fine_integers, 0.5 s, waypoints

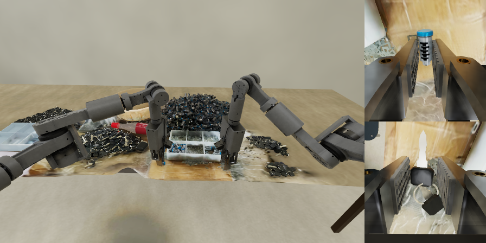R 543 -172 50, 1 -1 -100, 98 21 1, 25. L 568 92 35, 0 -1 -100, -96 26 0, 13. Base. Camera 55 -1 574, 83 0 -55, 1 -100 0
54322,-17213,5020,19657,24365,30,2534,56833,9183,3463,19042,-24964,116,1292,0,0,0

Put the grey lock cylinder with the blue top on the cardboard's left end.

54324,-17210,5020,19652,24372,27,0,56818,9452,1897,18979,-24980,137,0,-3,-5,5
